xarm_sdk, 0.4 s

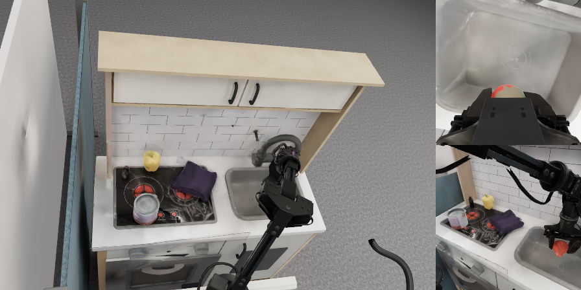R 278 -205 117, 0 0 -100, 19 -98 0, 37. Camera -191 261 948, 58 -31 -76, -21 -95 22
arm.set_servo_cartesian([277.7, -204.9, 116.7, -179.8, -0.1, 10.7])
arm.set_gripper_position(629)

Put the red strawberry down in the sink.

arm.set_servo_cartesian([286.1, -232.3, 67.0, -179.5, 0.4, 8.7])
arm.set_gripper_position(0)
